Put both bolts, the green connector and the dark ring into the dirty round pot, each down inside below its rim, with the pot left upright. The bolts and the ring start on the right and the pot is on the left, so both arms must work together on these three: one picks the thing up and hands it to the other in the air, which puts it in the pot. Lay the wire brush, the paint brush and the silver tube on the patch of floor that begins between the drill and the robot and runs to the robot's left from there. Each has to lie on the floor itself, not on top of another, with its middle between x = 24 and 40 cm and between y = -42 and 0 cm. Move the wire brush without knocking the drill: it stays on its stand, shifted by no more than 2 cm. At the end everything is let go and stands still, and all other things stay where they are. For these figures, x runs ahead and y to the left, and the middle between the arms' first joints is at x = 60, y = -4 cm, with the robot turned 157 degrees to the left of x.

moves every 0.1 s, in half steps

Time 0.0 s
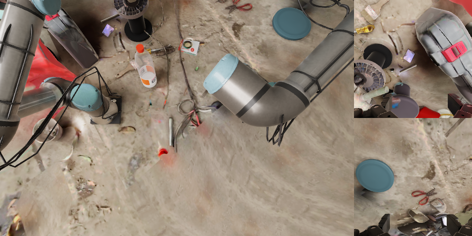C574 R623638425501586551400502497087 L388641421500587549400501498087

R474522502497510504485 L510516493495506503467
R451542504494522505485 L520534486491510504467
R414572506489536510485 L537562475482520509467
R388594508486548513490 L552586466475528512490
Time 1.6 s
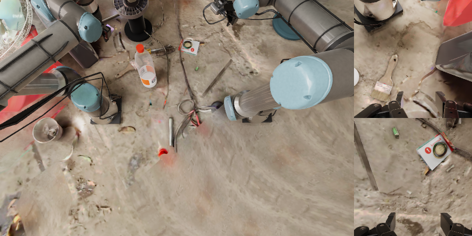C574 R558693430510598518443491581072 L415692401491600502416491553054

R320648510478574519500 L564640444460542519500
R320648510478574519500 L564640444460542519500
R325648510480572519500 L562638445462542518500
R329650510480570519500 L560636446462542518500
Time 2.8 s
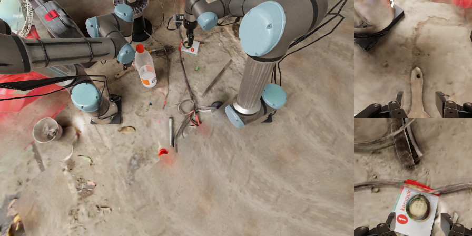C574 R520733432500600500493500600072 L427731388473594479438500579054

R500506500 L499514498
R500504500 L499506498
hold
hold
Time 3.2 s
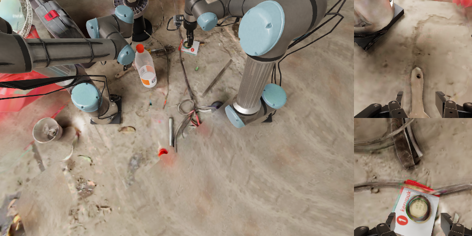C574 R520734432500600500493500600072 L427733388473594479438500579054

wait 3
L493520490500496500500
L484540481500492500500
L478560477500492500500
L475574477500492500500
L477568480
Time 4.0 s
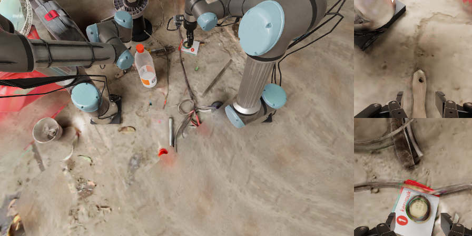C574 R520734432500600500493500600072 L425739385474594478436500577054

L480560483
L486542489
L490526494
L494514496
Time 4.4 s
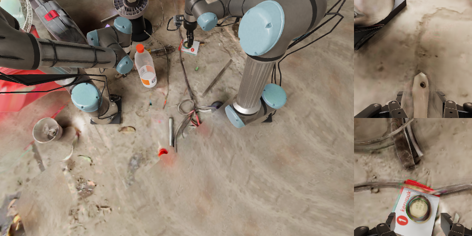C574 R520734432500600500493500600072 L423745384474594478436500577054

L497506499
L497502499500500500460
L500502500500500500460
L500500500500500500460
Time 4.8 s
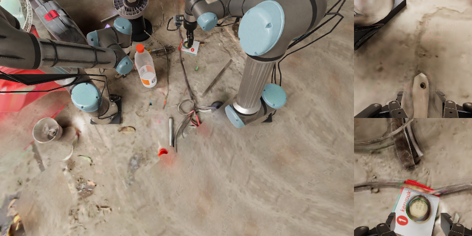C574 R520734432500600500493500600072 L423745384474594478436500577046

hold
L500500500500500500460
L500500500500500500464
L500500500500500500464
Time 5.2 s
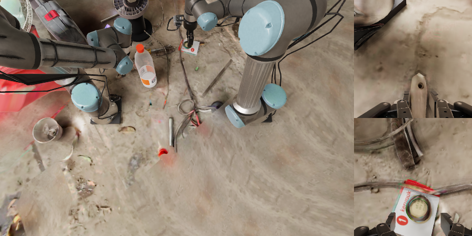C574 R520734432500600500493500600072 L423745383474594478436500576035

L500500500500500500464
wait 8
L488478488500492500490
L477456476500484500490
L466452459500458500490
L460458446500434500490
L459472438500414500490
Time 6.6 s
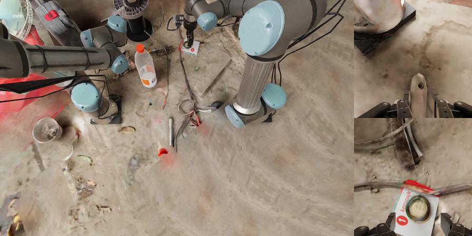C574 R520734432500600500493500600072 L420740379478594475425500566035

L459484433500402500490
L460492431500396500490
L460496433498392501490
L461498434498394501490
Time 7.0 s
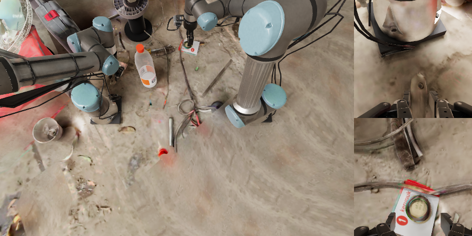C574 R520734432500600500493500600072 L415739371490594468404500529035

L463500438498398501490
L468510444500410500490
L472518451500420500490
L481530465500444500490
